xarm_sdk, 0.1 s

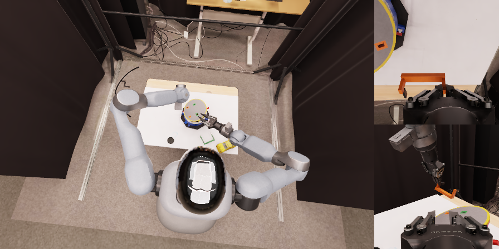R 467 -17 204, 52 81 -26, 83 -55 -7, 26. L 607 200 178, 39 28 -88, -19 96 22, 7. Camera -1 42 1400, 31 2 -95, 10 -99 1
right.set_servo_cartesian([467.3, -16.9, 204.1, -165.2, -74.2, 42.2])
right.set_gripper_position(212)
left.set_servo_cartesian([606.9, 200.2, 177.7, 165.7, 25.4, -175.2])
left.set_gripper_position(60)

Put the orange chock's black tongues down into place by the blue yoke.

right.set_servo_cartesian([466.0, -9.1, 203.9, -187.7, -75.8, 64.0])
right.set_gripper_position(211)
left.set_servo_cartesian([587.3, 182.5, 197.7, 163.5, 21.4, -180.6])
left.set_gripper_position(0)
